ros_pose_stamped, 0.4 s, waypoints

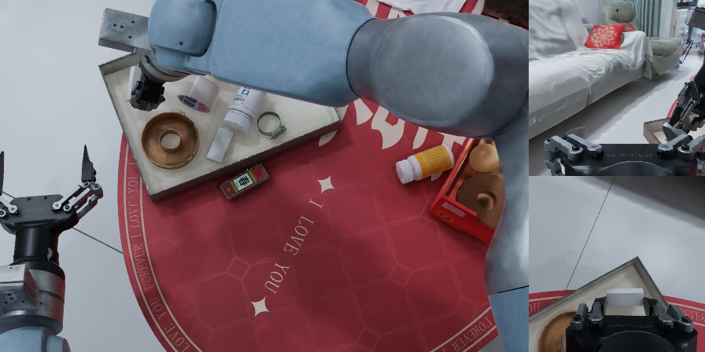R 627 67 34, 23 28 -93, 91 -41 10, 50. L 534 198 127, 94 -17 -29, -18 -98 -1, 104. Camera 164 7 1101, 26 -7 -96, -26 -97 0
right_pose: {position: {x: 0.6270, y: 0.0665, z: 0.0338}, orientation: {x: -0.819, y: -0.543, z: -0.179, w: 0.054}}
right_gripper: {position: 0.0497}
left_pose: {position: {x: 0.5344, y: 0.1977, z: 0.1268}, orientation: {x: 0.799, y: -0.075, z: 0.594, w: 0.052}}
left_gripper: {position: 0.1036}

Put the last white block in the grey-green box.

right_pose: {position: {x: 0.6281, y: 0.0680, z: 0.0242}, orientation: {x: -0.817, y: -0.545, z: -0.181, w: 0.058}}
right_gripper: {position: 0.0630}
